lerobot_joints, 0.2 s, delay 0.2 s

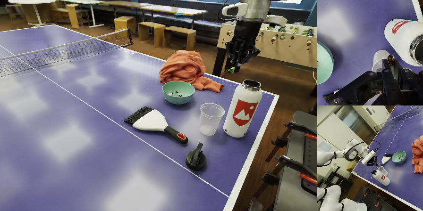R joints -47 -7 39 -142 6 135 -77, 457 -60 260, -1 1 -100, -89 45 1, 11. Camera 328 588 506, 48 -65 -58, -79 -61 2
{"j1.pos": -46.6, "j2.pos": -6.7, "j3.pos": 39.0, "j4.pos": -141.7, "j5.pos": 6.2, "j6.pos": 135.2, "j7.pos": -76.9, "grip.pos": 13}

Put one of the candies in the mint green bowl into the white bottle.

{"j1.pos": -41.0, "j2.pos": -21.9, "j3.pos": 36.2, "j4.pos": -155.8, "j5.pos": 17.9, "j6.pos": 135.8, "j7.pos": -86.8, "grip.pos": 0}
